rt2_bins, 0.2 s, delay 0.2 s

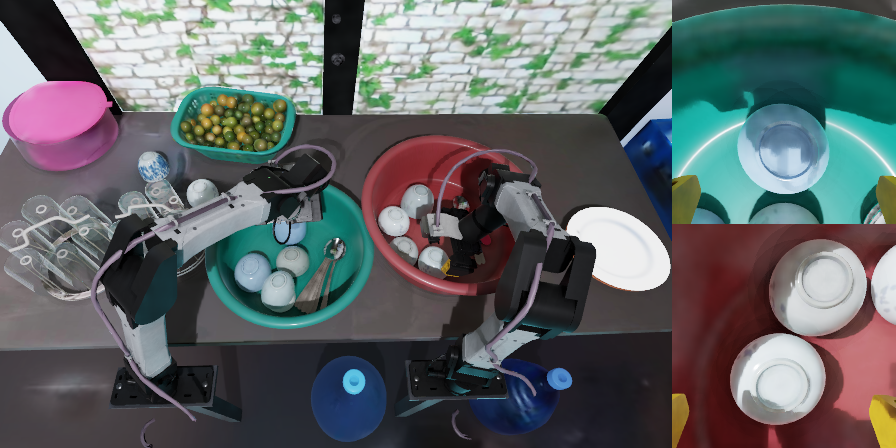R 268 -301 91, -1 40 -91, 100 2 0, 93. L 361 52 119, 49 5 -87, 10 -99 0, 92. Camera -130 -28 891, 50 -3 -86, -3 -100 2

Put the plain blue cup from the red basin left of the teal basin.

0 126 125 111 146 129 126 0 132 133 113 130 130 131 1
